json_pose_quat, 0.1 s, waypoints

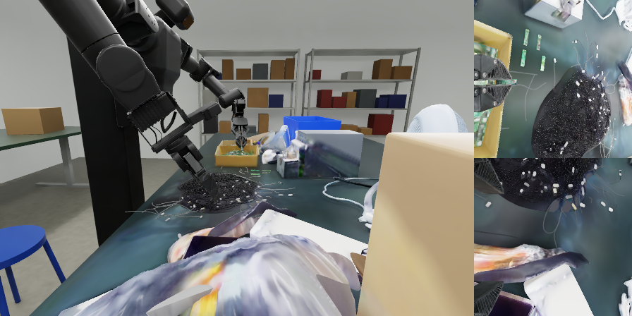R 270 -397 91, 46 27 -85, 48 -87 -2, 108. L 315 203 107, 9 -71 -70, -99 -14 1, 8. Camera 352 -943 323, -5 97 -24, 100 5 0
{"right": {"position": [0.270, -0.397, 0.091], "rotation": [0.076, -0.931, -0.239, -0.265], "gripper": 0.108}, "left": {"position": [0.315, 0.203, 0.107], "rotation": [0.257, 0.696, -0.604, 0.291], "gripper": 0.008}}

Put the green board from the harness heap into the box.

{"right": {"position": [0.259, -0.445, 0.086], "rotation": [0.050, -0.952, -0.153, -0.261]}, "left": {"position": [0.315, 0.239, 0.098], "rotation": [0.256, 0.698, -0.602, 0.290], "gripper": 0.002}}
